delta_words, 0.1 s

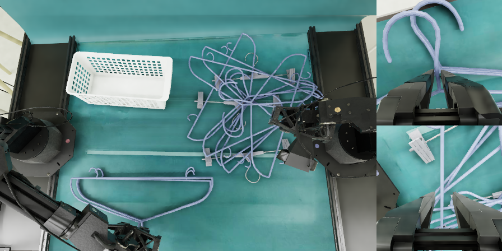R 283 694 173, 3 100 9, -94 0 34, 17. L -151 735 -112, 0 100 1, -97 0 23, 4. Camera 799, -1 97 26, 100 1 0

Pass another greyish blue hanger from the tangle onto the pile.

R right 0 open 1 L left 3 down 5 near 3 tipaway 0 close 4
